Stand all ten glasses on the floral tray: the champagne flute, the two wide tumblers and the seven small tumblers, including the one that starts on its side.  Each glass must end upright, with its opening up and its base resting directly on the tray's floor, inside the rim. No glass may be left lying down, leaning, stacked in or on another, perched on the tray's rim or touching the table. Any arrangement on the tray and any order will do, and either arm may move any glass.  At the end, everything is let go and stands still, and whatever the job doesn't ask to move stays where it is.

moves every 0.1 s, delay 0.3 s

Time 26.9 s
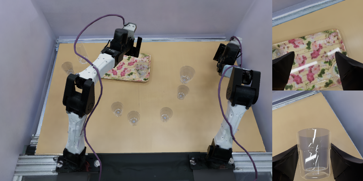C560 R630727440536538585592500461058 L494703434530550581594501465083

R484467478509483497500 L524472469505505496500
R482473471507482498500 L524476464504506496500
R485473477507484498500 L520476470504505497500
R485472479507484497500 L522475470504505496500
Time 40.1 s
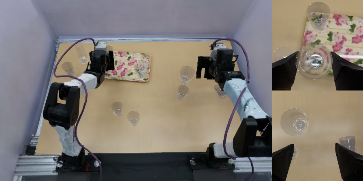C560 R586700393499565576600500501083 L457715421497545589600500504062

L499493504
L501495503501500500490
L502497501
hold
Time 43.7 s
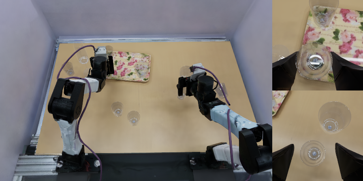C560 R563713385477541588597501525083 L455726423494542590600500507062

R498507498 L499467494
R499503499 L499449493500501500500
L498432495504501499500
L498438496505501499500
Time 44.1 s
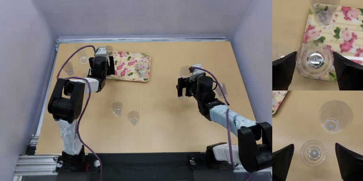C560 R562715385476542587596500527083 L455727422494545589600501507072

L494455483
L491473469
L488483456498502501500
L489488461498502502500
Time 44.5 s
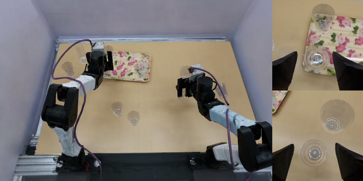C560 R562715384475542587596500527083 L454713421495541591600499506072

L489490462499502502500
L489494461499503502500
L487499452498503502500
L488495461499503502500
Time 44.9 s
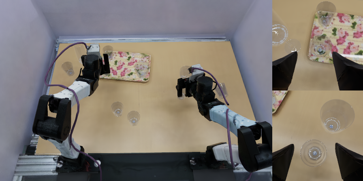C560 R562715384475542587596500527083 L452708411495541591600498506072

L490493462500504502512
L490496460499504502512
L489503452497505503510
L491501460497504503500
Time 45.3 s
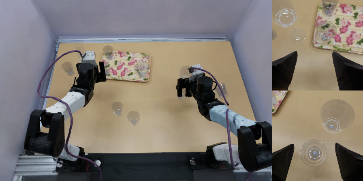C560 R562715384475542587596500527083 L448708399496541591600498505072

L487498462498505503500
L483500462498505503500
L476502456498505503500
L484502466498505502500
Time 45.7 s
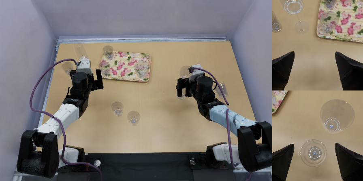C560 R562715384475542587596500527083 L445705387499539592600498503083

L481502474498506502500
L476507479496506502500
L466510477495505503500
L475507480496506502500
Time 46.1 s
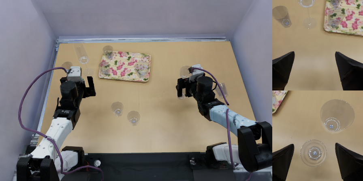C560 R562715384475542587596500527083 L437702378499535594600498502083

L479504486497509502500
L478505492497510501500
L469505494497509501500
L476502497497509501500
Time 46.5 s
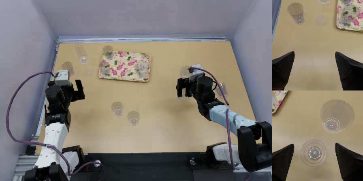C560 R562715384475542587596500527083 L424702373496535594600499505083

L481494508500511502500
L482486519502511503500
L474486525503509502500
L477485522504507503500
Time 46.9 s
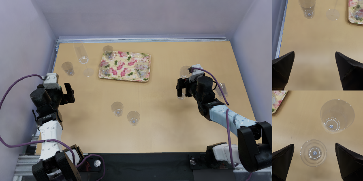C560 R562715384475542587596500527083 L412706370497539592600498504083

L485484530505506503500
L494483539505506504500
L496483549505505503500
L499485542504504503500
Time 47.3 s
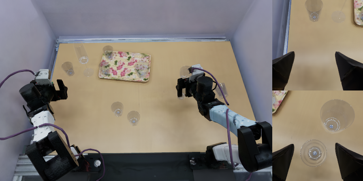C560 R562715384475542587596500527083 L404707376500540592600497501083

L501485541504503503500
L502485543504502502500
L505486550503502501500
L505488541
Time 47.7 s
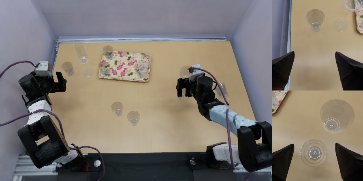C560 R562715384475542587596500527083 L401706387504538592600499496083

L504489540503500500500
L504488541504500501500
L504488550504500501500
L505489543503500501500
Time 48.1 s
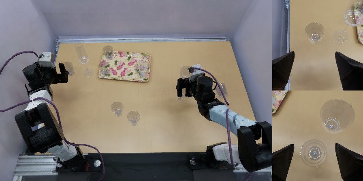C560 R562715384475542587596500527083 L402706399507537592600500493083

L506496539503500500500
L504501534503500500500
L504505533
L506505531
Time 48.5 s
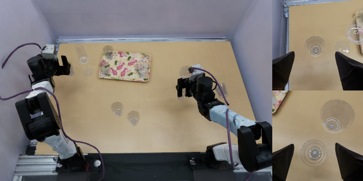C560 R562715384475542587596500527083 L403706412507536593600500492083

L506499526503501500500
L505496519504501501500
L504496513503501501500
L504498509
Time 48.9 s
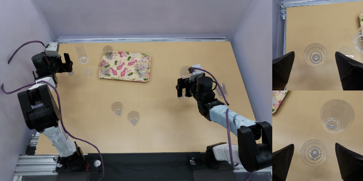C560 R562715384475542587596500527083 L403711418508536593600500492083

L505500507
L505502506
L506504505
L506506504
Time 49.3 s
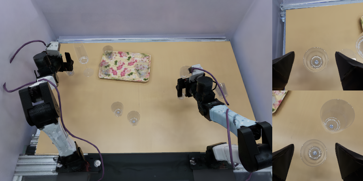C560 R562715384475542587596500527083 L403713422508535593600500491083

L506506503
L507505502
L507504501
L507503501
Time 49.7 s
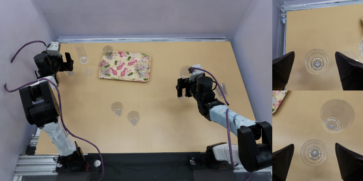C560 R562715384475542587596500527083 L402714423508533594600501491083

L507503500
L508504500
L507504500
L505503500
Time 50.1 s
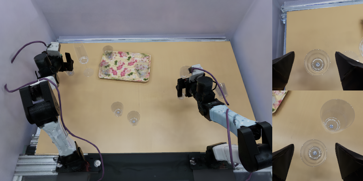C560 R562715384475542587596500527083 L402714423508533594600501491083

L501503499
L499502499
L499502499
L499502499
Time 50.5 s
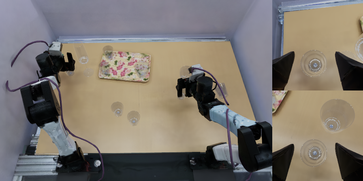C560 R562715384475542587596500527083 L404714424509533594599501490083

L500502499
L500502499
L500502499
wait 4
R498506501501500500500
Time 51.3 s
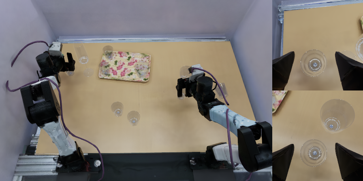C560 R562715384475542587596500527083 L404715423509534594600501491083

R496512502502500501500
R496523502
R496527502502500501500
R497518504503501501500
R497508506505501501500
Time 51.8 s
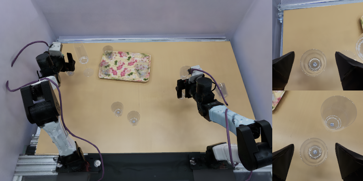C560 R562717384475543587596500528083 L404715423509534594600501491083

R497496509507501502500
R498493509507501501500
R499493507505501501500
R500493506505501501500
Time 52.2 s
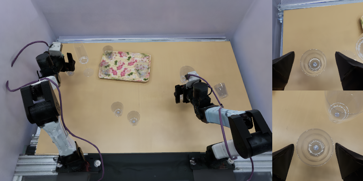C560 R561728382475548584596500528083 L404715423509534594600501491083

R500494505504501501500
R500495504503501501500
R500495504503501501500
R500496504
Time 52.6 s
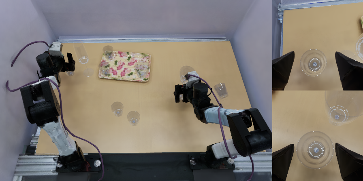C560 R561728383474545585596500528083 L404715423509534594600501491083

R500497503502501500472
R501499501501501500472
R500499500500501500479
R500499500500500500493
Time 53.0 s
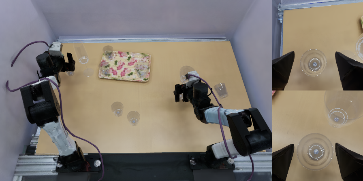C560 R561727384474543587596500528079 L404715423509534594600501491083

R500502499499500500493
R500504497498500499493
R501499495496500499490
R501494493495499498490
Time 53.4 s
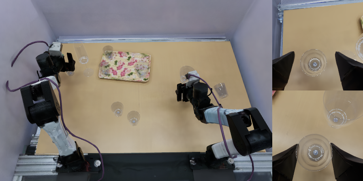C560 R561727384475543587596500527062 L404715423509534594600501491083

R499471496496499499490
R495449501498498499490
R479433511501496500490
R466431516501493500490
R454447516498491499490
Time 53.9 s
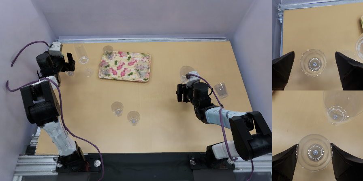C560 R561724383476545586596500527062 L404715423509534594600501491083

R450460515495491498490
R453476515494493498490
R458485514494494498490
R463487513496495498490
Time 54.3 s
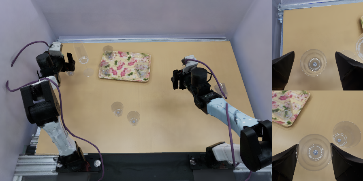C560 R549701389468538587594500535062 L404715423509534594600501491083

R475489510497497499490
R473488511499497499490
R469488513500496500490
R461488517500495500490
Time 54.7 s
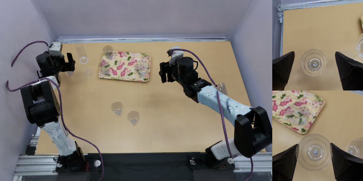C560 R535697394461542582591500542062 L404715423509534594600501491083

R469490513500495500490
R470491513500496500490
R469491514500495500490
R460490518500494500490
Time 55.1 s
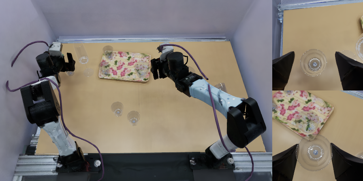C560 R524695398458543580588500547062 L404715423509534594600501491083

R467492512500495500490
R468494511500494500490
R468493511500494499490
R460490517500493500490
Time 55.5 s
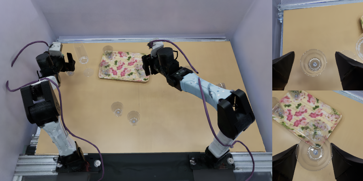C560 R514695403454543578586500551062 L404715423509534594600501491083

R467491512500494500490
R467495509499493499490
R467497510499493499490
R459495515500492499490
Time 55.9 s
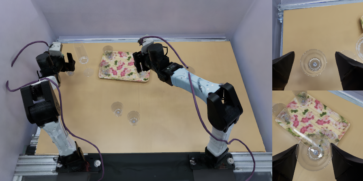C560 R505695406451543576584500554062 L404715423509534594600501491083

R467496509500493499490
R467499507499493499490
R467498508500493499490
R460494514501492500490
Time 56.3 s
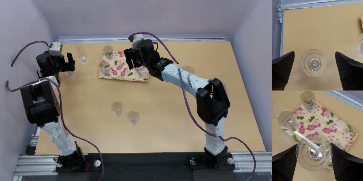C560 R494695411448543574582501557062 L404715423509534594600501491083

R467496510501493499490
R472501507500493499490
R477503505500494498490
R478500507501494499490
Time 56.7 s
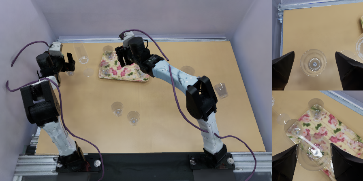C560 R483696415445542572580501561062 L404715423509534594600501491083

R480500506501494500490
R483500503501494499490
R486498501501495500490
R490497500501495499490
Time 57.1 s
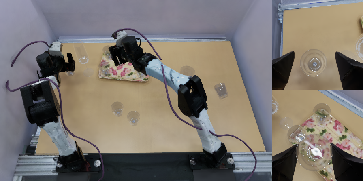C560 R475699419442542570577501563062 L404715423509534594600501491083

R493498498500496499490
R495499498500496499490
R496500498500496499490
R496501497501496499490
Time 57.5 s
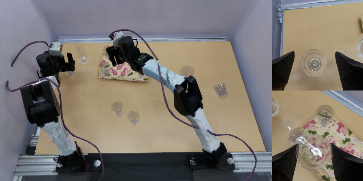C560 R471702420441542569576501565062 L404715423509534594600501491083

R496500497501496500490
R496499497501496500490
R496498497501496500490
R496496498501496500490
